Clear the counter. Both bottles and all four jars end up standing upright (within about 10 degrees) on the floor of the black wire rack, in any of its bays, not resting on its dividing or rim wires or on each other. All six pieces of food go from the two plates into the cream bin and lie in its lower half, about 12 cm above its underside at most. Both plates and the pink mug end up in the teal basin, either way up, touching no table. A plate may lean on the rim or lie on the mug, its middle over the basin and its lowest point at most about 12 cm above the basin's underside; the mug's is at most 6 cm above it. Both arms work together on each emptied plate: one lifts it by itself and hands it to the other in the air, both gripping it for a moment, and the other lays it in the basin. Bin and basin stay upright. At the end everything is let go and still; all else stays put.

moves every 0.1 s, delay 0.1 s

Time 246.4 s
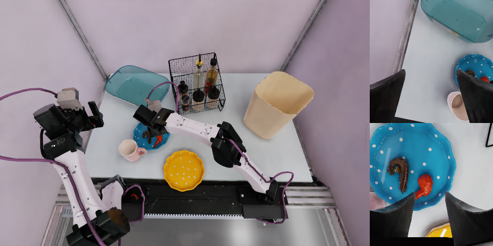C559 R460692356483583554596502528050 L397644349487543589599500514085

R496506491497498496500
R494506492497498496500
R496508491496498496500
R498506491497498496500
R501506492497498496500
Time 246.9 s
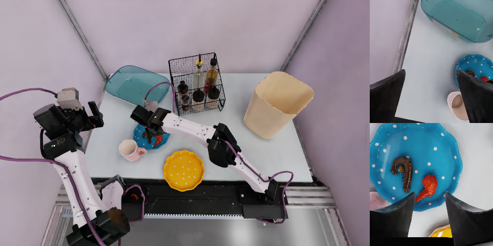C559 R458694356483584551596501529050 L397644349487543589599500514085

R503503492498499496500
R502502493499499497500
R502502494499499497500
R502503494499499497500
R502503495499499497500
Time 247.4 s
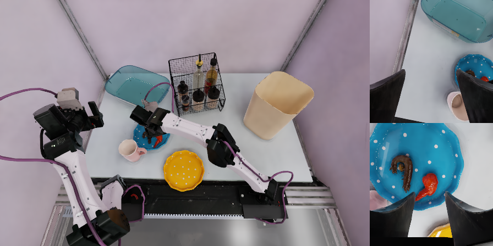C559 R458694355484585550595501530050 L397644349487543589599500514085

R501502497
hold
hold
hold
hold
